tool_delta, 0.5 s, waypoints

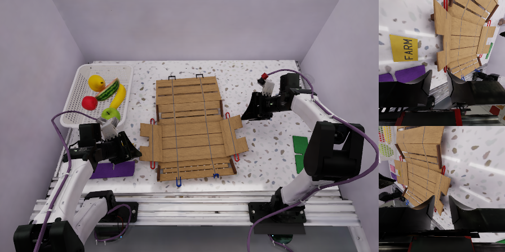R 235 745 470, -61 70 36, 79 55 28, 40. L -213 773 318, 46 73 50, 83 -56 6, 41. Camera 850, 0 87 50, 100 0 0

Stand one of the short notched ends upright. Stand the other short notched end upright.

R491519520492502523499 L496500504499500498499
